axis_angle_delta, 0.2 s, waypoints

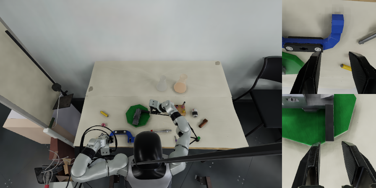R 381 -45 61, 17 62 -77, 97 -26 1, 28. L 192 245 74, 42 1 -91, -1 100 1, 37. Camera -96 17 1053, 53 1 -85, -3 -100 -3

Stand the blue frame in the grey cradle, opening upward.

right position: 0.0 -0.1 0.0; rotation: 0.48 0.79 0.39 0.4; gripper: 2.8
left position: -1.9 0.1 -1.7; rotation: 0.14 0.99 -0.03 5.7; gripper: 3.8
